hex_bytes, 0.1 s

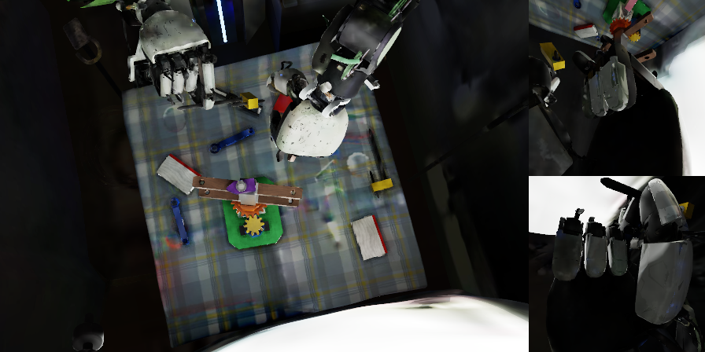R -92 874 295, 71 57 -42, -31 78 54, 0, tips 40 86 67, 40 59 73, 22 77 8, 37 76 -6, 51 75 -20. L 16 860 291, -79 50 35, 2 59 -80, 29, tips 45 -97 68, 42 -41 69, 27 -70 9, 41 -69 -5, 55 -66 -17. Camera 1104, 0 98 20, 100 0 0

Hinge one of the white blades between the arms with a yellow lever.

800800800800800800FFF8008008008008008008008008008008008008008008008037FE80F800800800A04800800800800800800800800800800800800800800800
